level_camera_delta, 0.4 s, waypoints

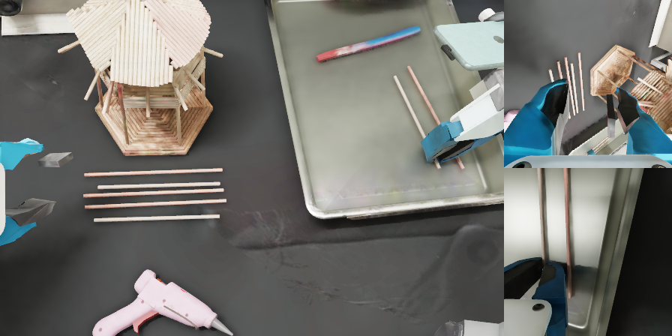R 340 686 353, -20 98 9, 94 16 31, 3. L -158 570 236, 28 79 54, -5 -56 83, 28. Camera 697, 10 90 42, 99 -11 0

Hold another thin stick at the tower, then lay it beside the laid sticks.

R494448493515498502497 L500500500500500500499
